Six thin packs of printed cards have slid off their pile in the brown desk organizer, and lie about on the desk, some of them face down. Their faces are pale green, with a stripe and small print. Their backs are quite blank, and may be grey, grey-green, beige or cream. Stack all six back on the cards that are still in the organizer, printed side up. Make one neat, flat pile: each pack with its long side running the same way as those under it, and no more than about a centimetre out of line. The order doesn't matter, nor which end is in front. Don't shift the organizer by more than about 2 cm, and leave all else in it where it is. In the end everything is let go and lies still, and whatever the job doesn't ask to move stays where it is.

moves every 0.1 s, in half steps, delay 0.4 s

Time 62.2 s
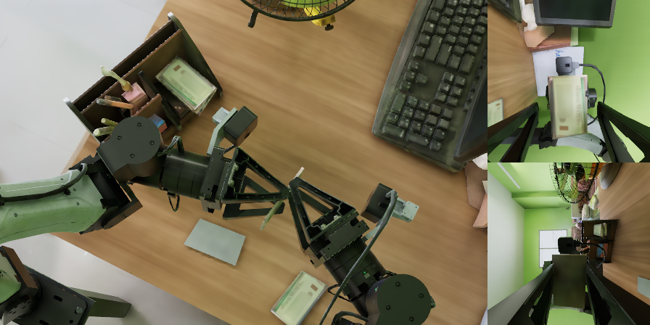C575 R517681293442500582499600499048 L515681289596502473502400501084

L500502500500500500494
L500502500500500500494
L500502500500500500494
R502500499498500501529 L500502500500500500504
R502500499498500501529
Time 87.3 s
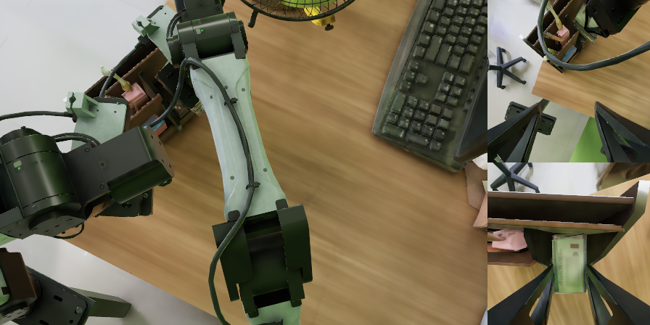C575 R480712341475594521567501574047 L461683296501594533600501495076

R511474487
R536454466
R559442446
R583432420500500500521
R598404421510500501521
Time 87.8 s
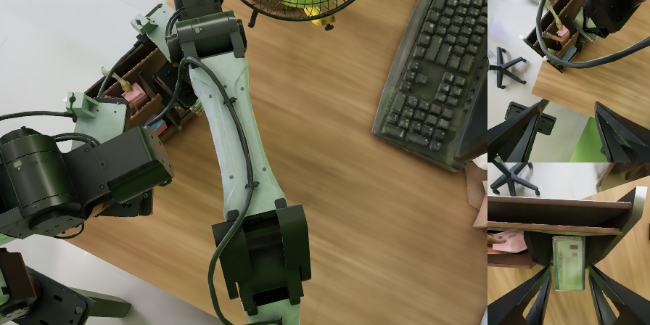C575 R480711341475594521567501574055 L461683296501594533600501495076

R582400442518498503512
R557418458519496505500
R526450481514494504500
R505478488507492505500
R498484497505492504500
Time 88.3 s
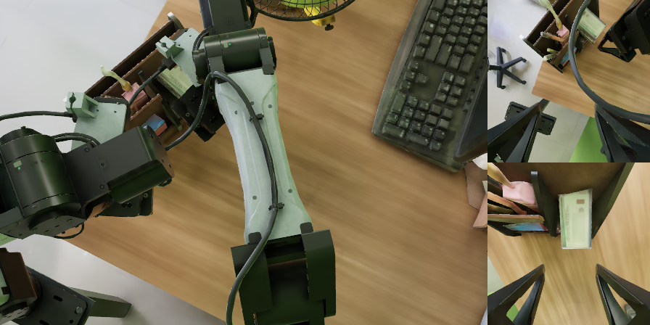C575 R490708329478597513569506572076 L461683296501594533600501495076

R498486497505494504500
R500484496505494504500
R500484496505496504500
R501484497505496504500
R499484498
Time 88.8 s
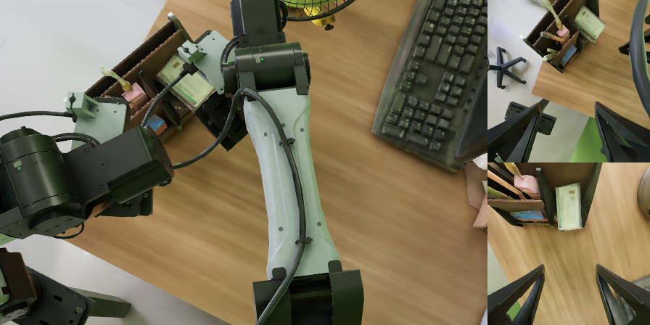C575 R498699324477595519569502572076 L461683296501594533600501495076

R499482498505498501500
R500486500
R502494499
hold
R503506501
